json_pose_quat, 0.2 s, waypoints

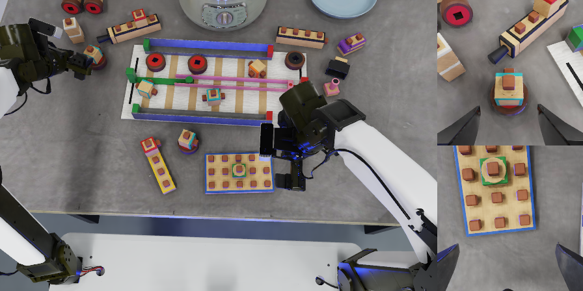R 239 -146 85, 3 25 -97, 100 -6 1, 88. L 492 337 74, 66 -26 -71, -36 -93 0, 51. Camera -2 -28 795, 35 2 -94, 3 -100 -1
{"right": {"position": [0.239, -0.146, 0.085], "rotation": [0.081, -0.722, -0.681, -0.096], "gripper": 0.088}, "left": {"position": [0.492, 0.337, 0.074], "rotation": [0.072, 0.909, -0.169, 0.374], "gripper": 0.051}}

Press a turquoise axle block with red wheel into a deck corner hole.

{"right": {"position": [0.233, -0.138, 0.075], "rotation": [0.094, -0.681, -0.721, -0.090]}, "left": {"position": [0.498, 0.336, 0.073], "rotation": [0.071, 0.906, -0.174, 0.380], "gripper": 0.050}}
